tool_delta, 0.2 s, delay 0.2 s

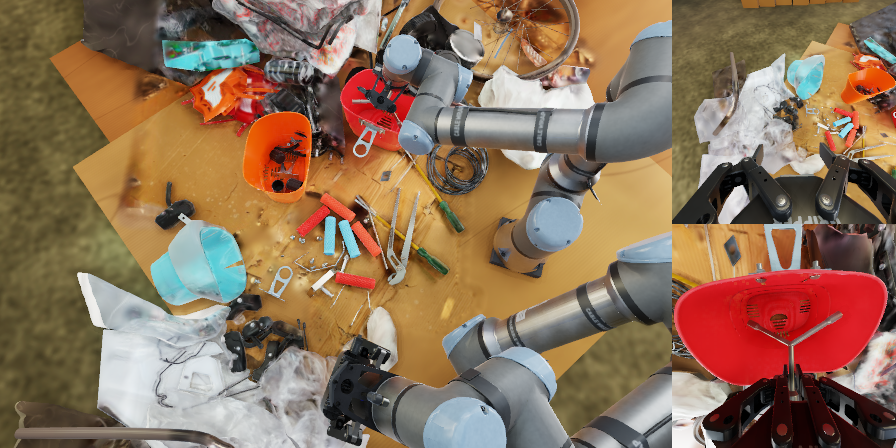R 158 1046 738, 7 92 39, -85 -15 50, 16. L -1 779 -22, -46 87 16, 36 2 93, 88. Camera 1213, 0 95 31, 100 0 0

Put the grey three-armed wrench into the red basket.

R499496509500500500484 L500500500500500500501
